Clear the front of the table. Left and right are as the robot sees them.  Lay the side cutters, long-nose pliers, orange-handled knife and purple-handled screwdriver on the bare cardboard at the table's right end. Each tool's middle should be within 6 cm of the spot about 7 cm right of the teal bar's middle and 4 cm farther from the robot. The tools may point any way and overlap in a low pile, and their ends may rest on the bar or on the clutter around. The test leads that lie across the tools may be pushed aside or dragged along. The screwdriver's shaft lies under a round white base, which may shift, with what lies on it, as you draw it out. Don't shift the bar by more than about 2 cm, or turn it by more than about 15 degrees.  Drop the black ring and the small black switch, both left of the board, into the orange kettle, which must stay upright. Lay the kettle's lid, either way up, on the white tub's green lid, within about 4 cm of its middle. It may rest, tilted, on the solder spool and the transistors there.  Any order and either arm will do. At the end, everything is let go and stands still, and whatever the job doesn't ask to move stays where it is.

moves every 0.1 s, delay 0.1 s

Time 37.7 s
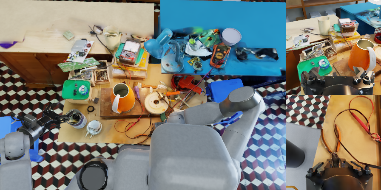C568 R514815303460591493482500598019e609681314 L406736329536559572590500456088e400696187

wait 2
R502488500
R502475500
R498458501501507501490
R497448501501515502490
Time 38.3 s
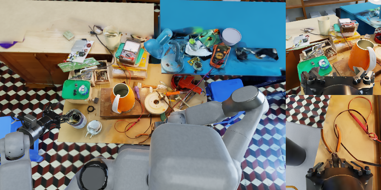C568 R516807304461592495487500599019e613677310 L406736329536559572590500456088e400696187

R503445501500521502490
R509447503500525502490e534479467
R522457508501527502490e535479460
R532465510501526501490
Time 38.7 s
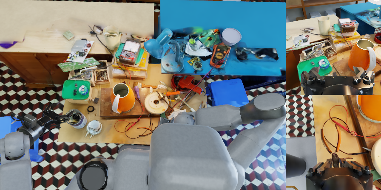C568 R520790306461592507518500598019e625671299 L406736329536559572590500456088e400696187

R542480513500527500490
R544488515501528501490
R547495516501528501490e526498451
R547496516500528501490e520497454
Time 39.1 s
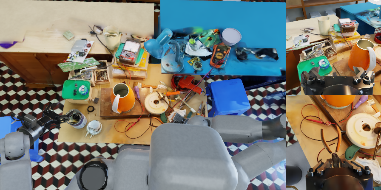C568 R540783313468592524559500581019e641669277 L406736329536559572590500456088e400696187

R548497518501528500490
R548497518501528500490
R547497517501528501490
R548497519501528501490
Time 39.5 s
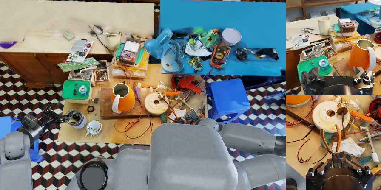C568 R558782319479592533583500555019e647670261 L406736329536559572590500456088e400696187

R549497520501528500490
R549497521501528500490
R549499521502529500490
R551501521502529500490
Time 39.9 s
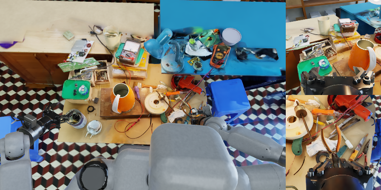C568 R578782326493592539598500517019e649674249 L406736329536559572590500456088e400696187

R546513519501528500490
R543524518501528500490
R530538511500526499490
R520547507500525499490
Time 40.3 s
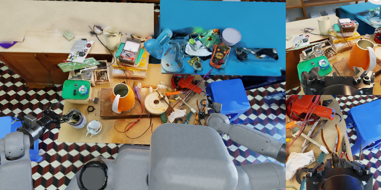C568 R596791333511591539596500472019e648675256 L406736329536559572590500456088e400696187

R507548502499513499490e491519542
R504544501500504499490e493525525
R501532501
R500522502
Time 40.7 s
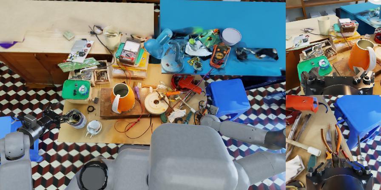C568 R598809333517592537592499461019e645680269 L406736329536559572590500456088e400696187

R500509504500500500514
R500502502500500500511
R499499503501500500509
R499499503
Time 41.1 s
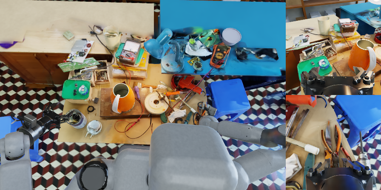C568 R598811333517592536592499461027e644682272 L406736329536559572590500456088e400696187

R499499502
R499499502
R499499502
hold
hold
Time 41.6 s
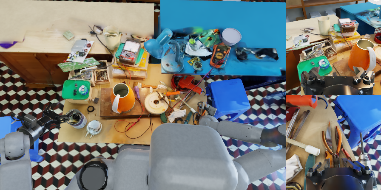C568 R598811334517591537592499461028e645681270 L406736329536559572590500456088e400696187

hold
R500485500
R500470500
R497451502501497503500
R495440503501494505500
R483438509501493506500e509497453
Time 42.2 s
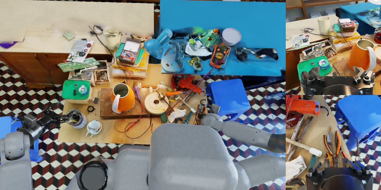C568 R598798334514592537593501464028e647678263 L406736329536559572590500456088e400696187

R469442515501492506500e504501476
R453460522501491506500
R444478525501491506500
R440491527501490506500
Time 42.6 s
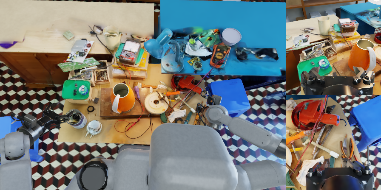C568 R583779339501593538596509474028e648676258 L406736329536559572590500456088e400696187

R441497528501491506500
R441501527500492506505e482510550
R440500527500491506505e480516547
R440501526500491506506
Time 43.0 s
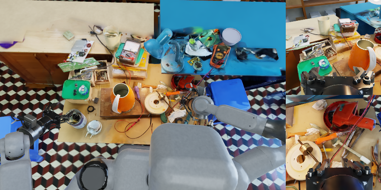C568 R555777351487592538598519489031e639676281 L406736329536559572590500456088e400696187

R439501527500492506500
R440501527500492506500
R441501528500492506500e471523536
R442503528500492505500e470528533
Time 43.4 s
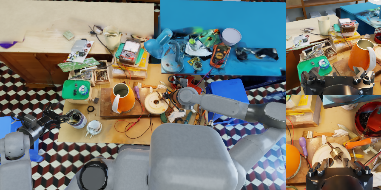C568 R529777361474590535596527502034e627681298 L406736329536559572590500456088e400696187

R442506529500492506500
R445515531500492506505
R452525533500493505505
R464533529500493505505e469532517
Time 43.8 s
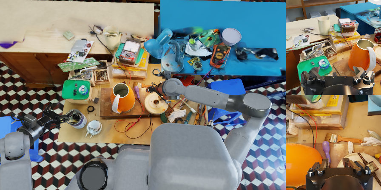C568 R505783372462587531593535514038e614691310 L406736329536559572590500456088e400696187

R475536527500494504500e475532511
R486534520499497503500
R489526516499497502500
R497515509
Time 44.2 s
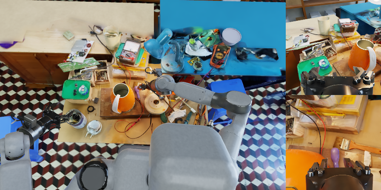C568 R496795379455585528589540521040e605700314 L406736329536559572590500456088e400696187

R501506504
hold
hold
hold
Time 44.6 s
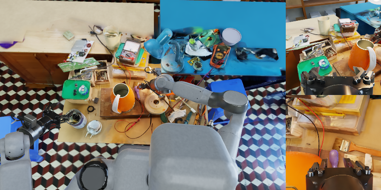C568 R496796381455585527589540521040e602701315 L406736329536559572590500456088e400696187

R497507502
R493514503
R491519503
R492519505
R493516506
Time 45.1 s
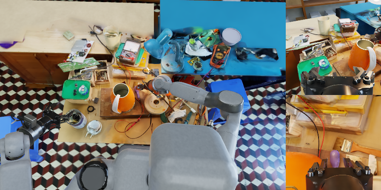C568 R493801381455585527589540522040e599704316 L406736329536559572590500456088e400696187

R495513505
R497508504
R499504502
R500502501501501500470
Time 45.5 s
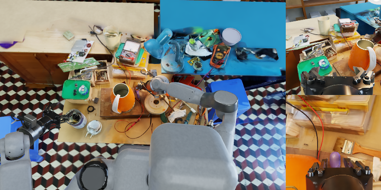C568 R491805383455585527589540521040e595706317 L406736329536559572590500456088e400696187

R500501500501500500470e499494502
R501501499500500500478e499493502
R501501499499500500482
R501501499500500500482
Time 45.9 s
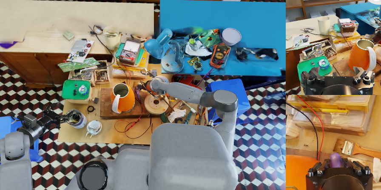C568 R491805383455585528589540521029e595705317 L406736329536559572590500456088e400696187

R501501499500500500482
hold
hold
hold
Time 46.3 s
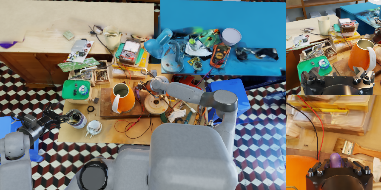C568 R491805383455585528589540521029e596704317 L406736329536559572590500456088e400696187

R503489497
R505478495
R508460490501502499490
R510448484501503498490
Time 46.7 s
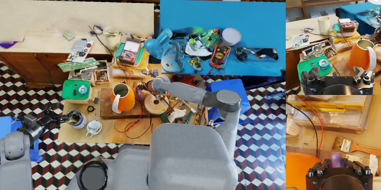C568 R494801381457586527590539520029e599702316 L406736329536559572590500456088e400696187

R515445473501504497490
R520447467501506496490
R531457465500506496490e536488477
R539463468501506496490e539494472
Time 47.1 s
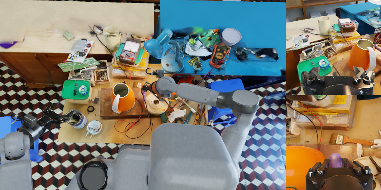C568 R506781369466589531594532511029e613692310 L406736329536559572590500456088e400696187

R551479475500507496490
R554488479500506496490
R561494486501507495490
R561497487501508495490e533504460
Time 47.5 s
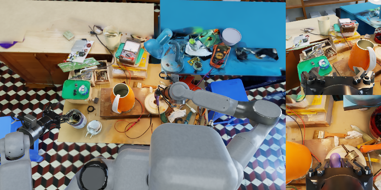C568 R526776361475591533596526502029e626690299 L406736329536559572590500456088e400696187

R561498487500508494490e530508458
R560499486500507495490
R560498487501507495490
R562499487500508495490
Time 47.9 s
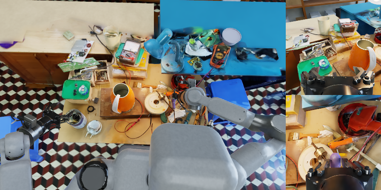C568 R556777355488593536598517489029e639690280 L406736329536559572590500456088e400696187

R561500487500508495490
R562498489501508494490e516499455
R562502489500507494490e513501457
R561506490500507495490
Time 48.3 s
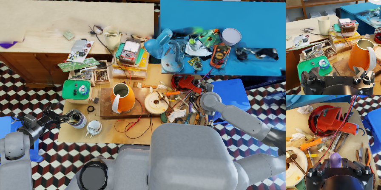C568 R578778351498593536597510480029e646688265 L406736329536559572590500456088e400696187

R557520496500508495490
R552533501500509494490
R536547506500508495490
R523552511500506496490
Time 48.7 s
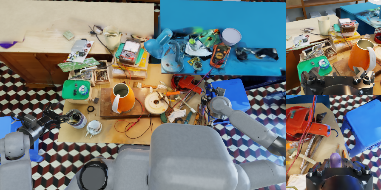C568 R602790350511593536595501468029e648690258 L406736329536559572590500456088e400696187

R509547512500503498490
R506539512e493523514
R504527510e495519508
R503519507
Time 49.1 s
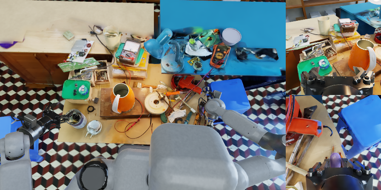C568 R604805353513593535594499466029e646695263 L406736329536559572590500456088e400696187

R502508505500500500514
R502502504500500500512
R501499503501500500510
R499498503
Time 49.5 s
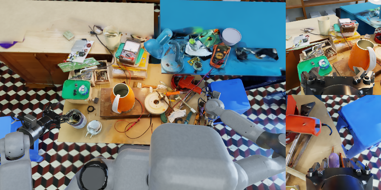C568 R605809354513593534594499466040e645698264 L406736329536559572590500456088e400696187

R499498502
R499498502
R500499502
R500499502
hold
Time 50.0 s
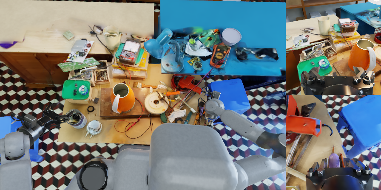C568 R604809354513593535594500466040e645697264 L406736329536559572590500456088e400696187

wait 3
R498486495
R496472490
R493460487
R490456486
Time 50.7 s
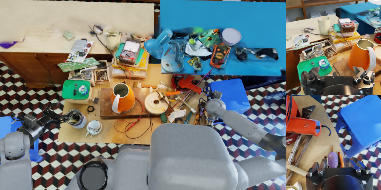C568 R604802352513593535594499465040e646695261 L406736329536559572590500456088e400696187

R491461488
R492469491
R496484495
R498494499
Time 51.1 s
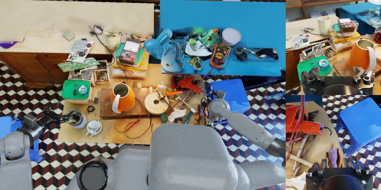C568 R602788347513593535594500466040e648690255 L406736329536559572590500456088e400696187

hold
hold
L501511492
L502522484499499501500
L504537474497498501493e518484480
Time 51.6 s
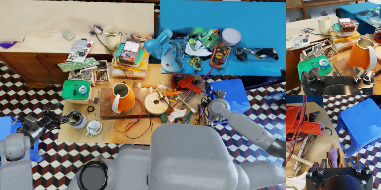C568 R602788347513593535594500466040e648690255 L406739327535560572590501456088e403695184

L506543469497499501493e520481479
L506551462495499500490
L506552462496498500494
L506552462496497500492
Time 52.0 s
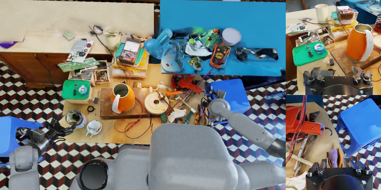C568 R602788347513593535594500466040e648690255 L408758314532563571591501458077e412691177

L507552463496498500494
L507552463496498501492
L505553463496497501494
L506555470496497500492
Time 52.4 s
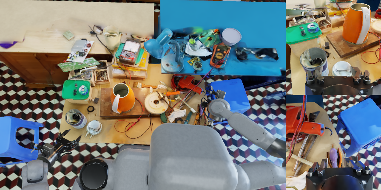C568 R602788347513593535594500466040e648690255 L410778300529567568592501460068e419692172

L506558476497498500494
L507552491498498500493
L507547500497498500500
L507535508
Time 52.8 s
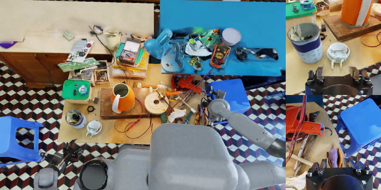C568 R602788347513593535594500466040e648690255 L413799294526570566593501463060e421697172

L505527509499499500500
L502515505
L501505502
hold
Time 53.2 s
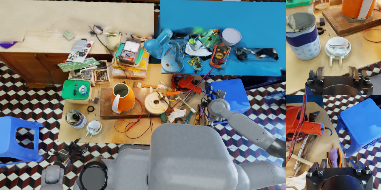C568 R602788347513593535594500466040e648690255 L414805296526571566593500464060e419703174

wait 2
L501507506500501500500
L504512511500503500500
L506514514
L506515513
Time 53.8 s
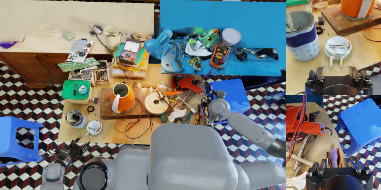C568 R602788347513593535594500466040e648690255 L415809300527571565592500461060e417707177

L506513512
L505511510
L503507506
L502504502
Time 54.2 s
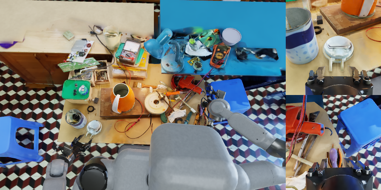C568 R602788347513593535594500466040e648690255 L417813304527570565592500461060e415711180

L500501501499500500460
L500500500499500500460
L500499501500501500469
L501499501501500500481
